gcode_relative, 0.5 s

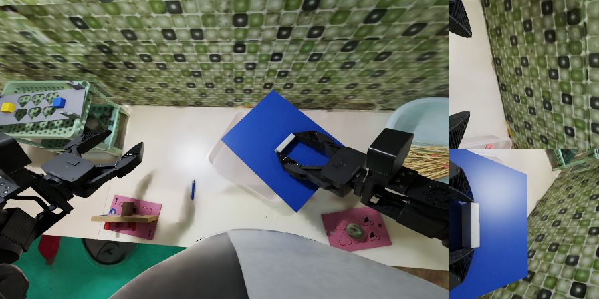R 276 -83 179, 55 60 -58, 74 -68 0, 60. L 273 318 222, 79 -27 -55, -30 -95 3, 92. Camera 144 44 607, 26 8 -96, 6 -100 -6

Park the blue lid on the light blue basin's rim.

T1 G91 G1 X4.3 Y-7.0 Z6.1 A6.3 B2.3 C-2.6 S18.8
